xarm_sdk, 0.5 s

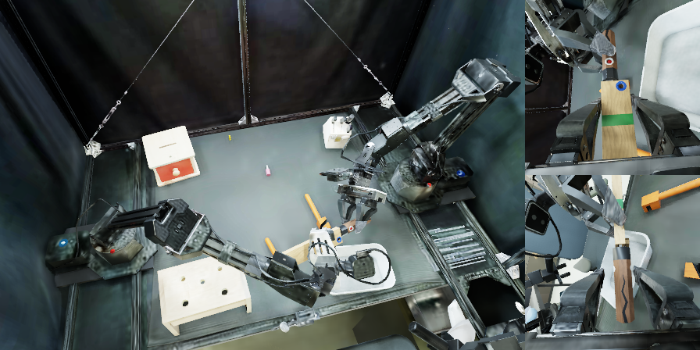R -153 -169 135, -71 50 -51, 68 27 -69, 41. L -176 -100 137, 66 -55 -51, -66 -9 -75, 42. Camera -510 150 905, 60 -13 -79, -22 -97 -1
right.set_servo_cartesian([-152.6, -169.1, 135.1, -126.4, -31.6, 76.1])
right.set_gripper_position(586)
left.set_servo_cartesian([-176.3, -99.9, 136.6, -124.4, -24.9, -113.7])
left.set_gripper_position(593)

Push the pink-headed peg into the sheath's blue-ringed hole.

right.set_servo_cartesian([-112.2, -173.1, 163.6, -129.7, -31.3, 80.6])
right.set_gripper_position(595)
left.set_servo_cartesian([-176.3, -99.9, 138.2, -124.4, -25.0, -113.7])
left.set_gripper_position(351)
